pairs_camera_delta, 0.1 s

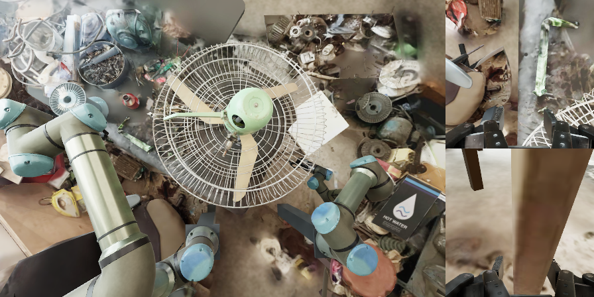R 533 72 1615, -66 -39 65, 56 -83 7, 56. L -445 -4 778, 26 25 93, 50 -86 9, 52. Camera 1006, 1 -10 -99

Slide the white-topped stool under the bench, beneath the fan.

R: position x=-4 y=+6 z=+0 rotation rx=-0.5 ry=-0.4 rz=+0.3 grip=-1 | L: position x=+0 y=+0 z=+0 grip=+1
